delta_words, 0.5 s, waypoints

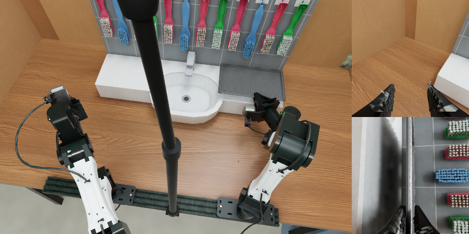R 316 834 593, -35 9 93, 3 -99 10, 7. L -371 696 478, -44 26 86, 89 0 45, 40. Camera 981, 0 86 51, 100 0 0

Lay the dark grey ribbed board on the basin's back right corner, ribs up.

R left 1 down 4 near 2 tipnear 1 close 7 L right 0 open 1
